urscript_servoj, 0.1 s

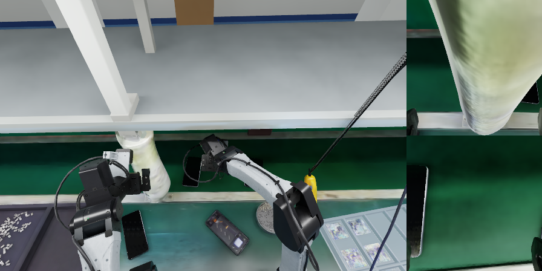R joints 34 108 89 -44 19 34, 412 -19 147, 54 -4 -84, -7 -100 0, 98. L joints 19 52 65 -48 15 10, 276 279 310, 82 2 -57, 2 -100 0, 98. Camera -54 38 839, 68 1 -74, 0 -100 -2
servoj([0.5909, 1.8906, 1.5593, -0.7701, 0.3395, 0.5871]) # right
rq_move(0) # right
servoj([0.3328, 0.9110, 1.1346, -0.8461, 0.2587, 0.1772]) # left
rq_move(0) # left

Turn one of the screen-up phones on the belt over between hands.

servoj([0.6650, 2.1865, 1.8552, -0.8718, 0.3763, 0.7200]) # right
